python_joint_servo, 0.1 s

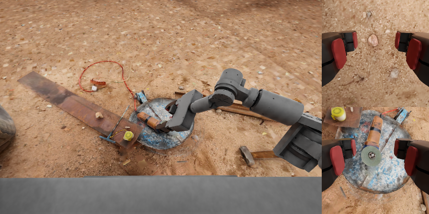R joints 152 -85 16 72 -131 62 -4, 604 -22 212, 38 38 -85, 88 -42 21, 106. L joints -34 -62 38 -92 -71 64 52, 142 777 64, 26 -2 -97, -9 -100 0, 106. Torso joints 25. Base. Camera 139 0 951, 59 0 -80, 0 -100 0
right.servo_j([2.645, -1.484, 0.285, 1.253, -2.285, 1.084, -0.070])
right.gripper.move(0.106)
left.servo_j([-0.594, -1.087, 0.658, -1.613, -1.233, 1.122, 0.910])
left.gripper.move(0.106)
torso.move(0.025)
base.move(0.000, 0.000, 0.000)

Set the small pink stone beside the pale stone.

left.servo_j([-0.597, -1.084, 0.665, -1.603, -1.240, 1.118, 0.926])
base.move(0.000, 0.000, -0.001)
